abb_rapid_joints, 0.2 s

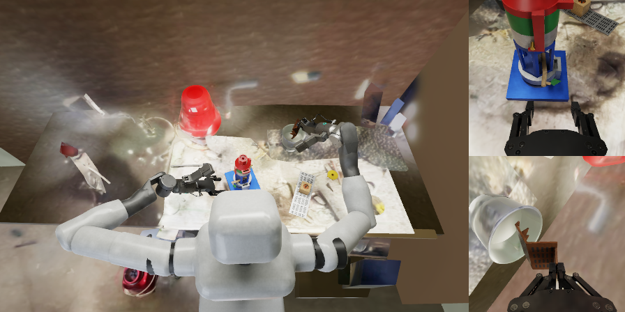R joints 43 46 -19 -82 -41 -38 56, 608 -293 196, 68 40 -62, 33 59 74, 3. L joints -79 76 104 -122 -61 13 -23, 345 82 110, 25 -78 -57, -95 -30 0, 55. Camera -124 25 1135, 52 -1 -86, -3 -100 -1
T_ROB_R: MoveAbsJ [43.2,45.6,-19.5,-82.3,-40.9,-37.5,56.3], vmax, fine, tool0;
T_ROB_R: g_MoveTo 2.9;
T_ROB_L: MoveAbsJ [-78.8,75.8,103.7,-122.3,-61.0,12.7,-23.0], vmax, fine, tool0;
T_ROB_L: g_MoveTo 54.7;

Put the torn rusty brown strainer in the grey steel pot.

T_ROB_R: MoveAbsJ [42.0,45.4,-19.6,-82.0,-42.2,-37.6,54.4], vmax, fine, tool0;
T_ROB_R: g_MoveTo 0.0;
T_ROB_L: g_MoveTo 54.5;
